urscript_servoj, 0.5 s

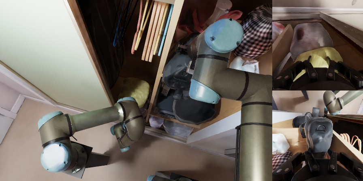R joints 93 -99 97 -114 -87 6, 521 -124 1420, 44 8 -90, 0 100 9, 66. L joints 39 26 81 -220 -50 -37, 511 151 471, 68 18 -71, 0 97 25, 62. Camera 82 -30 2010, 36 11 -93, 28 -96 0
servoj([1.6291, -1.7352, 1.6899, -1.9919, -1.5259, 0.0997]) # right
rq_move(64) # right
servoj([0.6750, 0.4487, 1.4196, -3.8319, -0.8722, -0.6398]) # left
rq_move(75) # left

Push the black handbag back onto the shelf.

servoj([1.6018, -1.7979, 1.7369, -1.9710, -1.5149, 0.0755]) # right
rq_move(101) # right
rq_move(76) # left
